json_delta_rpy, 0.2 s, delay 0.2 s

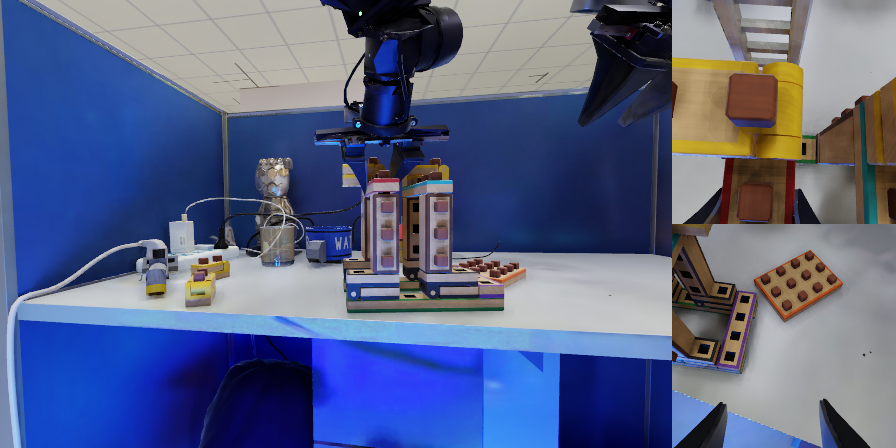R 251 -289 213, 76 13 -64, 18 -98 1, 45. L 389 -79 159, 62 2 -78, 7 -100 3, 32. Camera -54 -23 124, 100 1 -4, 1 -100 -1

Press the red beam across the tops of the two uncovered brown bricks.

{"right": {"position": {"x": 0.1, "y": -0.6, "z": 0.0}}, "left": {"position": {"x": -0.6, "y": -0.4, "z": 1.9}, "rotation": {"roll": -0.1, "pitch": -0.4, "yaw": 0.2}, "grip": 0.20}}
